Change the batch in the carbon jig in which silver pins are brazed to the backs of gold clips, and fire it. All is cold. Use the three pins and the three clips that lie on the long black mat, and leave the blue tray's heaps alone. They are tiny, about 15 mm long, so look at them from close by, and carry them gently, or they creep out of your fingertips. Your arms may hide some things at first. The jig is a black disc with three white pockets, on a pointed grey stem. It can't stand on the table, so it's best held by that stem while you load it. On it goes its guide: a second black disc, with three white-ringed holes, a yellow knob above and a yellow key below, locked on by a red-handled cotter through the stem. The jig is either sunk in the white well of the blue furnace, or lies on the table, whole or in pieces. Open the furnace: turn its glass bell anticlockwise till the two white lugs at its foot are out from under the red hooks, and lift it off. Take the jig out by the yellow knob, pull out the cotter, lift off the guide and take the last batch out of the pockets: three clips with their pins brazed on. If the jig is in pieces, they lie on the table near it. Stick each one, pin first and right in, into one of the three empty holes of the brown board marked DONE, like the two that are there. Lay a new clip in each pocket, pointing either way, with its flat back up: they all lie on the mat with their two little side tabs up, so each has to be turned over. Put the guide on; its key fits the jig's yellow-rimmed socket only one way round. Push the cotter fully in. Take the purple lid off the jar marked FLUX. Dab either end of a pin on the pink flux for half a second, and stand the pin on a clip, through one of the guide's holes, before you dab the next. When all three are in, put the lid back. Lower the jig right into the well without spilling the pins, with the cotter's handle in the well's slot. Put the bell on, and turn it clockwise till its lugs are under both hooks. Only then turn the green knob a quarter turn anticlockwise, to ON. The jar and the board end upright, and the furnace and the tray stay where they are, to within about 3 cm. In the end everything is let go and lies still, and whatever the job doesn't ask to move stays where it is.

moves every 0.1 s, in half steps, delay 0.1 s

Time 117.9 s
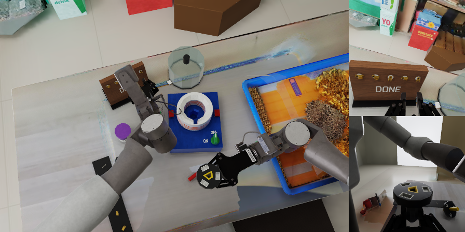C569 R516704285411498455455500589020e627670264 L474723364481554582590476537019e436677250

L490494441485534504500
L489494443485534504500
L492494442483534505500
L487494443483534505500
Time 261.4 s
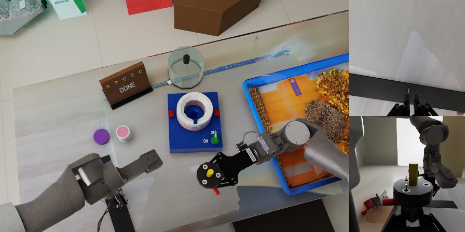C569 R516704286411498455455501589020e627668266 L460739282501600500554499416007e403633240

L493502503
hold
hold
hold
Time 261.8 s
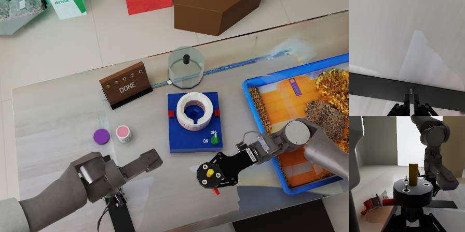C569 R516704286411498455455501589020e627667268 L459739282499600500554500416007e405630242

hold
L500510500
L500518500500498500500
L500522498
L500514498e516478515
L500512498500498500500e517470517
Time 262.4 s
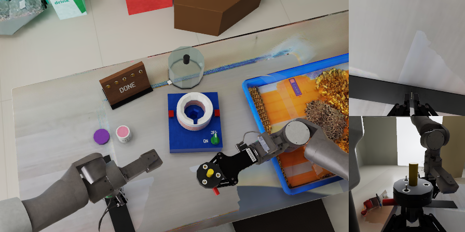C569 R516704286411498455455501589020e627667268 L459742282500600499555500416007e406631243

L493510505
L496512501
L500510500
L500508500
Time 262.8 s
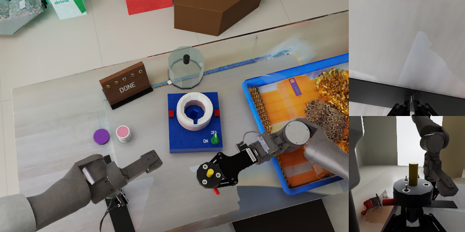C569 R516704286411498455455501589020e627667268 L459744282499600500556500417007e408629245

L500504500e507490505
Le507488505
L498502502
L500504502
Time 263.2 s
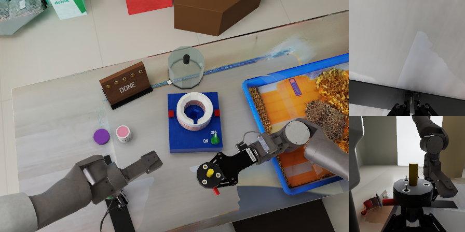C569 R516704286411498455455501589020e627667268 L459745282499600500555500417007e409628246

L500504500500500498495
L500502500500500498495
hold
hold
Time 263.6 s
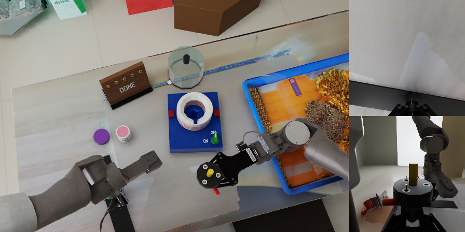C569 R516704286411498455455501589020e627667268 L459745282500600500555500417001e409628246

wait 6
L500492500
L500484500
L502470500
L502460500
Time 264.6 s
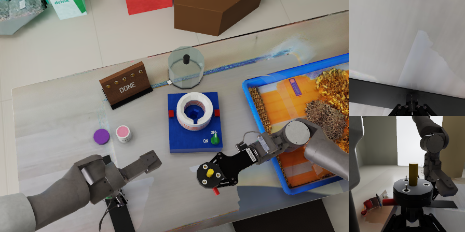C569 R516704286411498455455501589020e627667268 L458744282500600500556500417001e408626245

L503450519505500495500
L503448533508500489500
L502456557516498480500
L502470569521498473500
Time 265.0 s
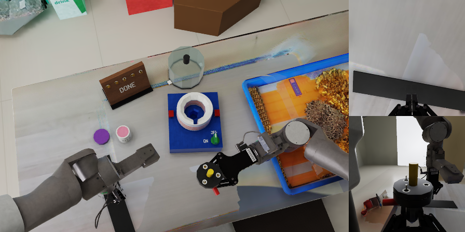C569 R516704286411498455455501589020e627667268 L459735286506600503555500417001e406622241

L496484548513498482500
L496490536513496482500
L503488545518498475500
L498488546521496469500e462538449
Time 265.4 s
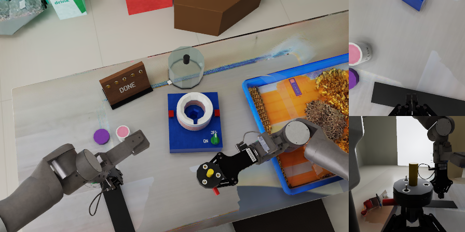C569 R516704286411498455455501589020e627667268 L461731297522596516556501417001e402623235

L497490544521496469500e464546449
L499490540519496469500
L501490543521498469500
L497490542521496469500
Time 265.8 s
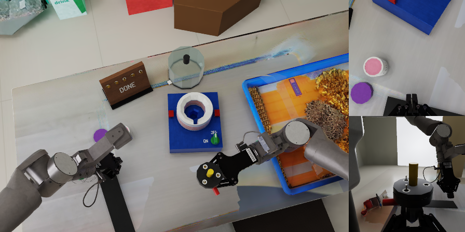C569 R516704286411498455455501589020e627667268 L461728306542585530557501418001e396629226

L496492538519496469500
L495492540521496469500
L497494540521496471500
L498496538521498471500
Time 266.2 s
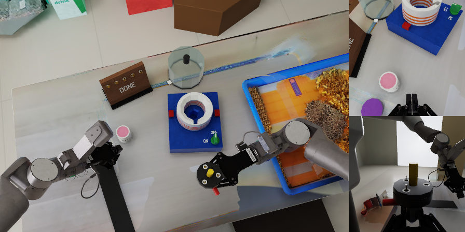C569 R516704286411498455455501589020e627667268 L462725315560567544558501419001e394636223

L498494538521498469500e502552498
L498496538519496469500e506556503
L498498538519496469500
L500500536521498469500
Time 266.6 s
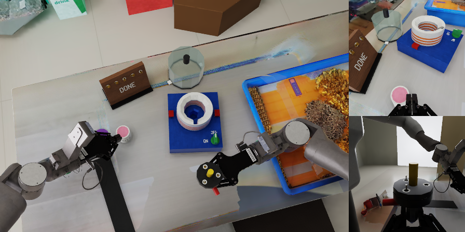C569 R516704286411498455455501589020e627667268 L462723322572545553559501419001e395645223

L498504536521498471500
L497518528516498476500
L499526518511496482500
L500528512509496485500
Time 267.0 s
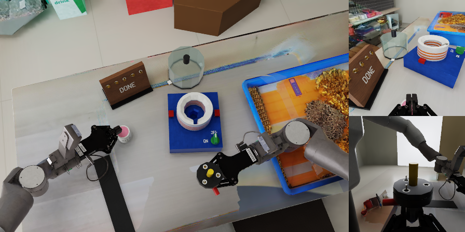C569 R516704286411498455455501589020e627667268 L462723329578522559560501420001e399656228

L500522510508498487500
L501514508506498491500
L499514504
L500512502
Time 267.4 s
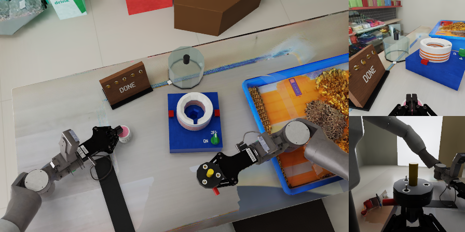C569 R516704286411498455455501589020e627667268 L462727330579513560561500421001e403663230

L499510504
L501508504
L502508502
L500506502
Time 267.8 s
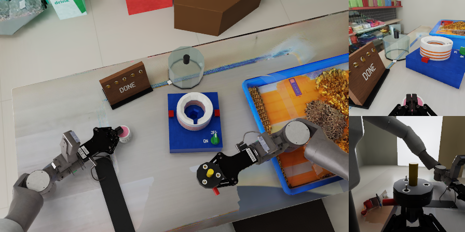C569 R516704286411498455455501589020e627667268 L462729330578513561561500421001e404665231

L500504500
L500504500
L500504500
L500504500
L500504500
L500504500
L500504500
L500504500
L500504500
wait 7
L498496498
L498488498
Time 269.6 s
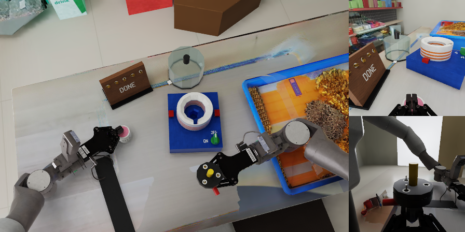C569 R516704286411498455455501589020e627667268 L462729331578512561561500421001e405665231

L500470498
L502454498
L520440489504506499500
L537436476502508498500
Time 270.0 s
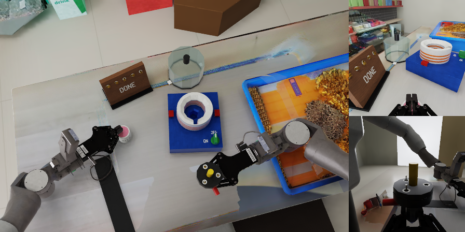C569 R516704286411498455455501589020e627667268 L462724329578514560561499421001e402661229

L557434463502512498500
L567430454504516499500
L573430452505520497500
L573430452503524496500e487484480
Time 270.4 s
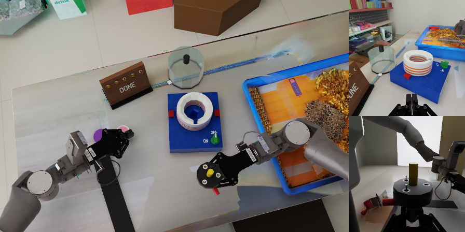C569 R516704286411498455455501589020e627667268 L473713322584513553554500416001e398655225

L573432450502526498500e491488484
L571426451505526497500
L573428450505528495500
L573428452505530497500
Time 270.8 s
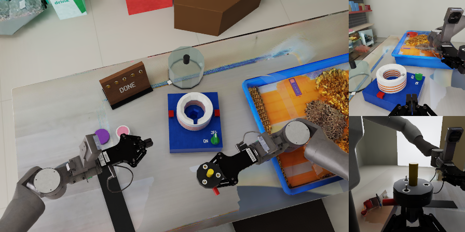C569 R516704286411498455455501589020e627667268 L488702311592512537538499407001e396652223

L573430450503530496500
L573428452505530497500
L575432450505532497500
L577432450503532496500e514500527
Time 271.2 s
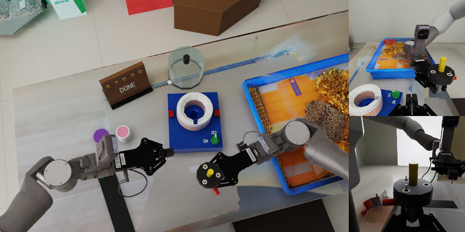C569 R516704286411498455455501589020e627667268 L502691301598511517518499402001e397649227

L563454464503526496500e516510527
L546476479505516495500
L532492489502510498500
L524492492502510498500
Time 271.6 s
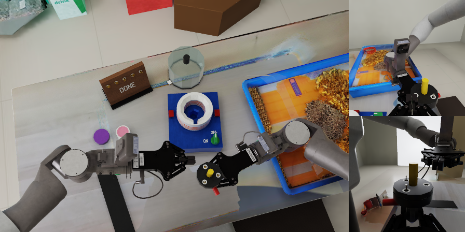C569 R516704286411498455455501589020e627667268 L514684294600509502502499400001e400649232

L519492495502508498500
L517492497502506498500
L515492494502506498500
L515490496502506498500
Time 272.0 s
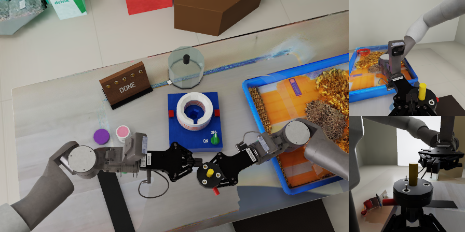C569 R516704286411498455455501589020e627667268 L517684293600509497497500400001e402650235

L515490496
L512492498500504498500
L506492499
L502492500
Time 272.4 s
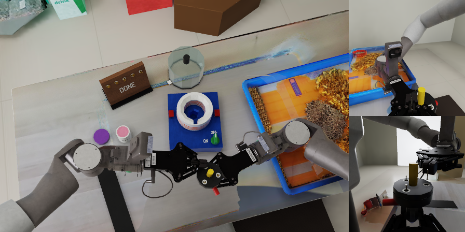C569 R516704286411498455455501589020e627667268 L520684292599509494494500400001e403650237

L500492500
L500492500
L500492500
L500492500
L500494500
L500496500
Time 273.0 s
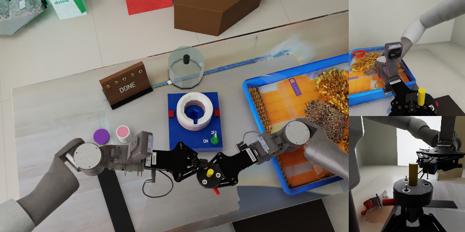C569 R516704286411498455455501589020e627667268 L520684292599509494494499400001e403650237

hold
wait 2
L500504498
L500508498500504500500
L500512498
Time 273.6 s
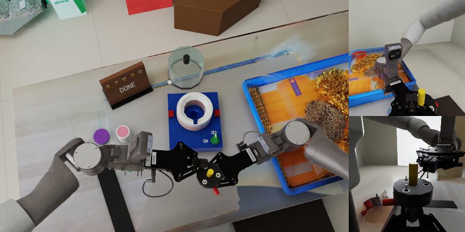C569 R516704286411498455455501589020e627667268 L520683292599508493493500400001e403650237

L500514502
L500510500
L500508498
L500504498
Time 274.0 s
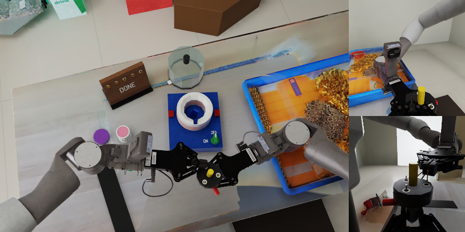C569 R516704286411498455455501589020e627667268 L520684292599508492492500400001e404651238

L500504500
L500504500
L500504500
L500504500
L500504500
L500504500
L500504500
L500504498
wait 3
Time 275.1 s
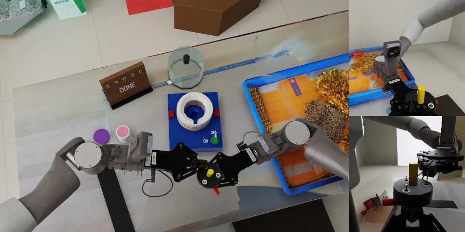C569 R516704286411498455455501589020e627667268 L520685292599508492492500400001e404651238

hold
L500504500
L500508500
L502512500
L502514500
L500508500
L500504502
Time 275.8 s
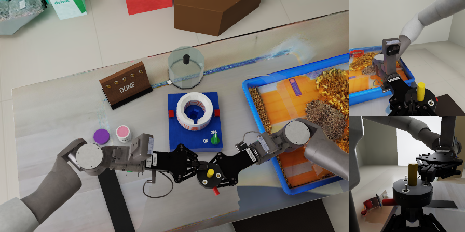C569 R516704286411498455455501589020e627667268 L520687291599508492492500400001e404652238

hold
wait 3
L500500500500498498508
L500500500500498498508
L500500500500500500506
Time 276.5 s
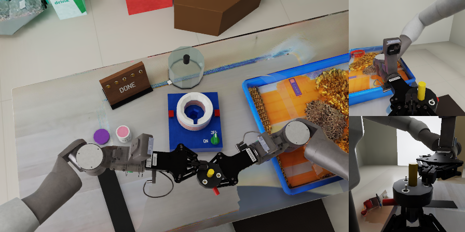C569 R516704286411498455455501589020e627667268 L520687292599508493492500400002e404652238

hold
hold
hold
L492492501
L484486501
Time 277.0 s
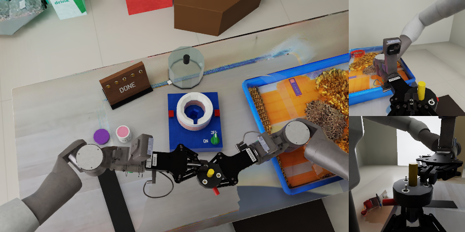C569 R516704286411498455455501589020e627667268 L520687292599508492492500400006e404652238

L461488505500496502500
L444492507500494502500
L433508511499486508540
L433522513498480512540
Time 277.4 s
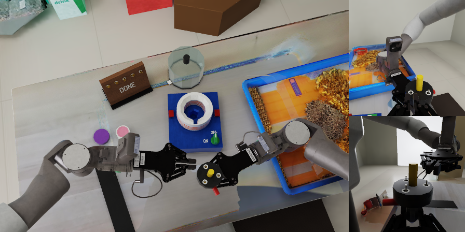C569 R516704286411498455455501589020e627667268 L512686293599510496496500400012e401650233

L444524509498482512540
L446528507498482512531
L441532510498478514520
L441532510496478513508
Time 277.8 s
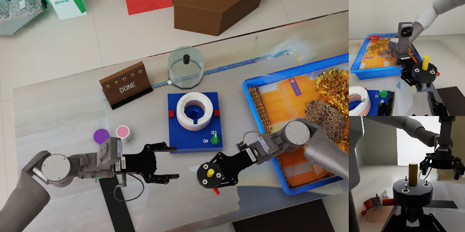C569 R516704286411498455455501589020e627667268 L501691295598517507507499400060e396648225

L444532509496478513500e482498448
L441536512497476516500e484500449
L445532511498478512500
L447530515496478511500
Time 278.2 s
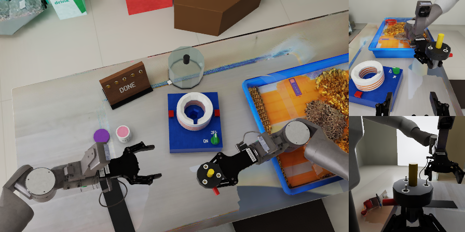C569 R516704286411498455455501589020e627667268 L488699298593529524526498403067e392646215

L442536519494476513500
L446534517494478513500
L448534522496480513500
L447536527496478513500
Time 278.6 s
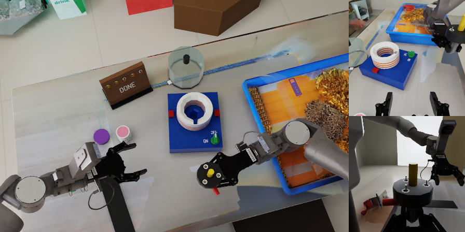C569 R516704286411498455455501589020e627667268 L478706301586538536539498408067e391645209

L446536529494478511500
L448536532492478511500
L449538538492476511500
L449540538492476511500
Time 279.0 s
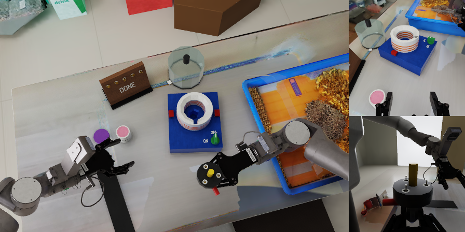C569 R516704286411498455455501589020e627667268 L466714309574547548555499417067e391645208

L453540541492478511500
L454540543492480509500e506520515
L456538545492480509500e507522517
L470524531495486505500
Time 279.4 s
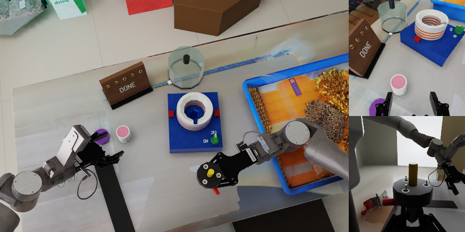C569 R516704286411498455455501589020e627667268 L456722317562556556567499426067e391647211

L475524530493484505500
L467530537493482507500
L468530535492484509500
L473524530495486507500
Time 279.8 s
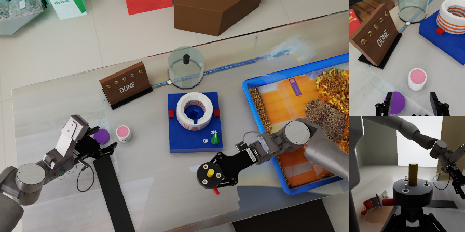C569 R516704286411498455455501589020e627667268 L449728324552561559576499435067e393649215

L485512518497492504500
L490514510495492503500
L490520509493490503500
L494520509495490503500
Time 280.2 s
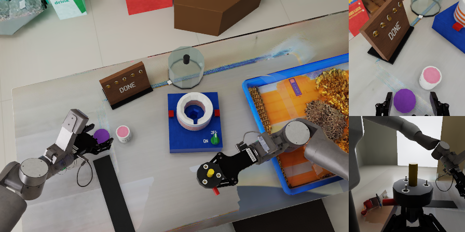C569 R516704286411498455455501589020e627667268 L446731327546565561580500440067e394650218

L495518507495492503500
L497514506495494503500
L495512507495494503500
L495512505496494501500
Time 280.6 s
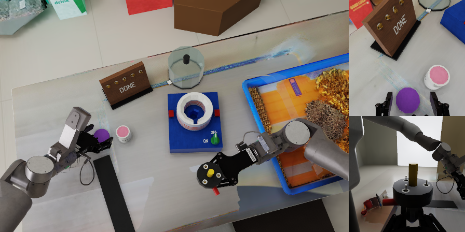C569 R516704286411498455455501589020e627667268 L445735329540568561583500444067e395651220

L495512505498494502500
L495510503
L500504502
hold
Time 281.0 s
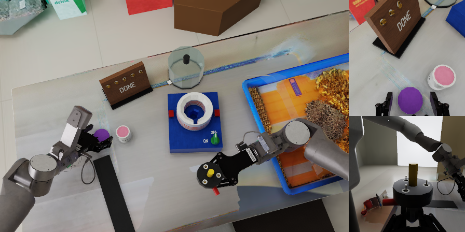C569 R516704286411498455455501589020e627667268 L444737329538570561585500447067e395652221

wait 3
L500510500
L498520500498498500500
L498522500
L500520500
